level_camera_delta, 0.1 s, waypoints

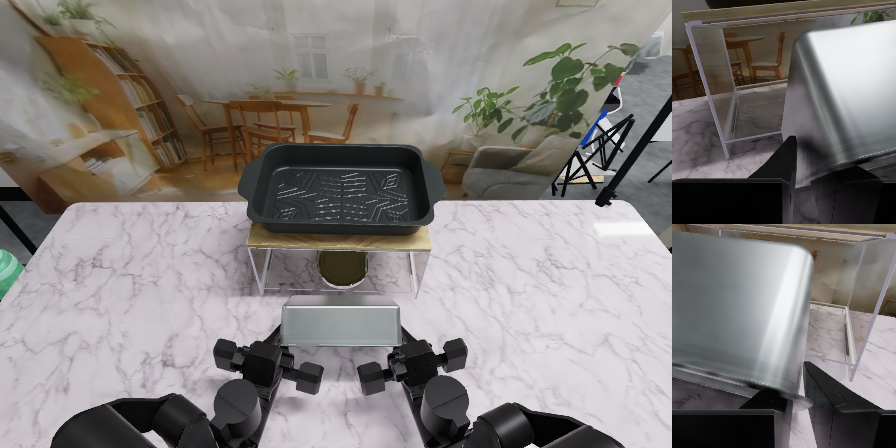R 111 630 310, -21 15 97, 97 -9 23, 4. L -103 626 311, 22 11 97, 97 9 -23, 4. Camera 721, 0 73 68, 100 1 0

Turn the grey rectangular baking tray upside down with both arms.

R501504499500500499496 L499505499498500501496
